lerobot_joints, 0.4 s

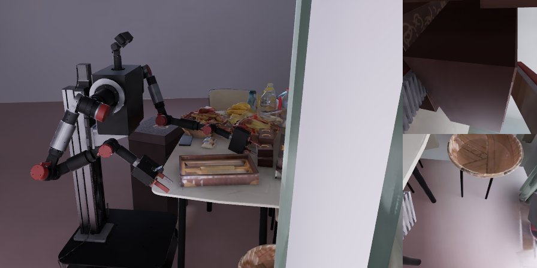R joints 67 -69 -71 -136 26 64 1, 315 -402 125, 79 0 -62, 2 -100 3, 70. L joints -113 -110 100 -59 4 13 -79, 720 151 85, 90 -34 -28, 26 -10 96, 53. Camera 607 -1776 870, -10 93 -34, 99 11 0
{"right_j1.pos": 67.0, "right_j2.pos": -68.9, "right_j3.pos": -71.0, "right_j4.pos": -136.4, "right_j5.pos": 26.4, "right_j6.pos": 64.3, "right_j7.pos": 1.0, "right_grip.pos": 100, "left_j1.pos": -113.3, "left_j2.pos": -109.8, "left_j3.pos": 100.0, "left_j4.pos": -59.3, "left_j5.pos": 3.6, "left_j6.pos": 13.0, "left_j7.pos": -79.3, "left_grip.pos": 76}

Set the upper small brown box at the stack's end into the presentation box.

{"right_j1.pos": 67.0, "right_j2.pos": -68.9, "right_j3.pos": -71.0, "right_j4.pos": -136.4, "right_j5.pos": 26.4, "right_j6.pos": 64.3, "right_j7.pos": 1.0, "right_grip.pos": 100, "left_j1.pos": -113.2, "left_j2.pos": -110.0, "left_j3.pos": 100.1, "left_j4.pos": -60.9, "left_j5.pos": 3.6, "left_j6.pos": 14.8, "left_j7.pos": -79.4, "left_grip.pos": 70}
